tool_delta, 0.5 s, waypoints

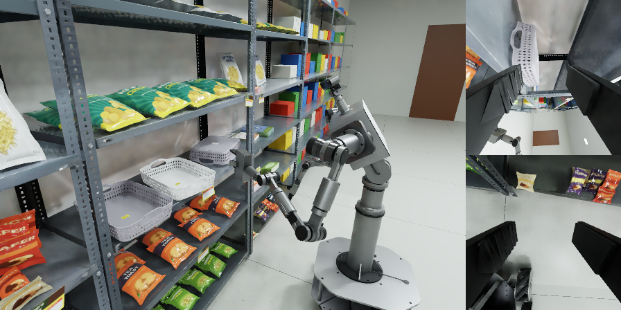R 433 1039 1892, -29 95 15, 38 -3 92, 72. L 0 510 1372, -42 -3 91, 4 -100 -2, 57. Base. Head 26 32. Camera 615, 0 34 94, 100 0 0

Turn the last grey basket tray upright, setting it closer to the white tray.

R500500500500500500500 L486499542522501497498
